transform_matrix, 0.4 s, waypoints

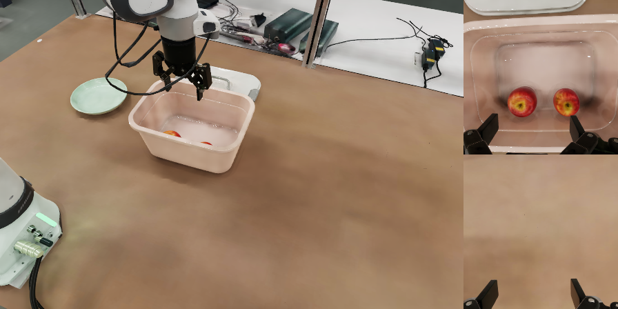R 585 -546 484, 6 0 -100, 1 -100 0, 87. L 398 256 213, -2 2 -100, 0 -100 -2, 88. Camera -137 -78 728, 59 22 -78, 36 -93 1
right matrix: 0.998 0.012 0.056 0.585 0.013 -1.000 -0.003 -0.546 0.056 0.004 -0.998 0.484; gripper: 0.087
left matrix: 1.000 0.001 -0.021 0.398 0.002 -1.000 0.019 0.256 -0.021 -0.019 -1.000 0.213; gripper: 0.088

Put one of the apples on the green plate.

left matrix: 1.000 0.024 -0.008 0.402 0.024 -1.000 0.000 0.243 -0.008 0.000 -1.000 0.217
